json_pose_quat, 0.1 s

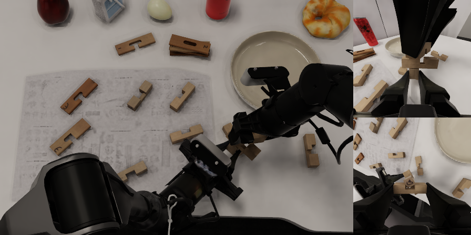R 263 -109 120, -5 35 -93, 28 -90 -35, 69. L 251 -81 55, 68 -61 -40, -67 -75 0, 19. Camera -1 26 859, 37 0 -93, 4 -100 1
{"right": {"position": [0.263, -0.109, 0.120], "rotation": [0.180, -0.973, -0.141, -0.001], "gripper": 0.069}, "left": {"position": [0.251, -0.081, 0.055], "rotation": [0.196, 0.781, -0.298, 0.512], "gripper": 0.019}}

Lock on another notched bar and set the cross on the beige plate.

{"right": {"position": [0.267, -0.115, 0.119], "rotation": [0.194, -0.960, -0.202, -0.010], "gripper": 0.058}, "left": {"position": [0.250, -0.082, 0.057], "rotation": [0.199, 0.779, -0.301, 0.513], "gripper": 0.006}}
